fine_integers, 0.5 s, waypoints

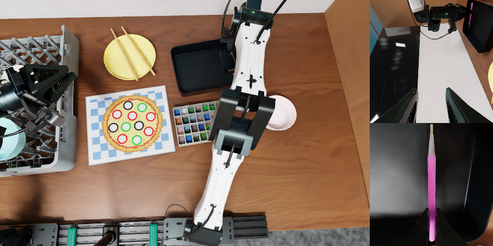R 496 -395 54, 8 -8 -99, 16 -98 9, 6. L 381 47 260, 46 -89 -2, 7 6 -100, 30. Camera 135 -204 699, 27 -3 -96, -4 -100 2
49573,-39467,5394,30475,2437,1197,585,38074,4693,26045,-3818,19673,-18828,2992

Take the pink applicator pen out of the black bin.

48032,-33105,13487,30477,3503,3049,0,38099,4716,26046,-3831,19668,-18825,2950
